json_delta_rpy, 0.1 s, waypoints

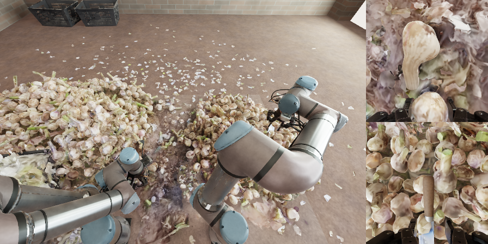R 479 -595 237, -1 0 -100, 57 82 0, 45. L 266 173 12, 0 0 -100, -78 -63 0, 54. Camera -67 -54 964, 63 -2 -78, -2 -100 1

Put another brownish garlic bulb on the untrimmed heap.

{"right": {"position": {"x": 0.0, "y": 0.0, "z": 0.7}, "rotation": {"roll": -0.5, "pitch": -0.5, "yaw": 0.1}}, "left": {"position": {"x": -0.5, "y": 0.0, "z": -1.4}, "rotation": {"roll": -0.3, "pitch": 0.1, "yaw": -0.6}, "grip": 0.13}}
